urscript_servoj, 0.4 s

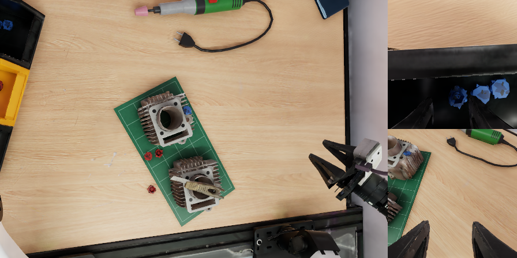R joints -11 54 50 -48 -36 -38, 255 -253 220, 60 48 -64, 63 -78 1, 41. L joints 16 141 118 -49 13 31, 537 417 31, 35 -12 -93, -31 -95 1, 32. Camera 306 207 714, 0 -33 -94, -2 -94 33
servoj([-0.1877, 0.9404, 0.8689, -0.8432, -0.6229, -0.6546]) # right
rq_move(142) # right
servoj([0.2849, 2.4670, 2.0561, -0.8517, 0.2198, 0.5449]) # left
rq_move(167) # left

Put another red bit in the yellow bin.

rq_move(139) # right
servoj([0.2854, 2.4624, 2.0718, -0.8651, 0.2183, 0.5480]) # left
